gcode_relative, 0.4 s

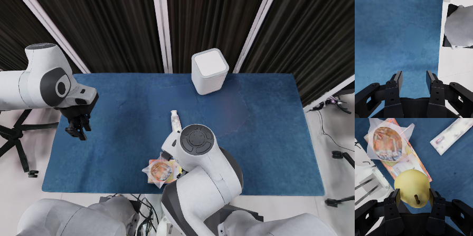R 206 -23 165, -3 0 -100, 89 -46 -3, 48. L 287 380 187, -43 -4 -90, -90 -9 43, 40. Camera 116 -1 863, 36 6 -93, 10 -99 -2

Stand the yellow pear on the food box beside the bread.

T1 G91 G1 X-3.2 Y3.6 Z-12.2 A-0.2 B0.1 C-0.1 S7.9
